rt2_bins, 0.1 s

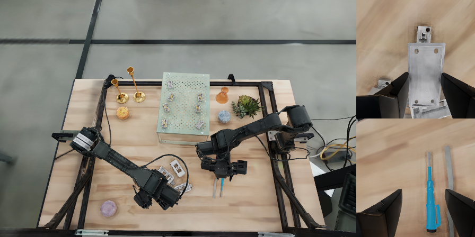R -148 -181 55, -59 -13 -80, 18 94 -29, 47. L -197 113 60, 3 2 -100, 71 70 4, 34. Camera -310 10 1022, 42 1 -91, 1 -100 -1

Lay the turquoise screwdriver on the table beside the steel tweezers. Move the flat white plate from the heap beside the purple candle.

0 128 128 127 128 128 128 96 128 128 127 128 128 128 255
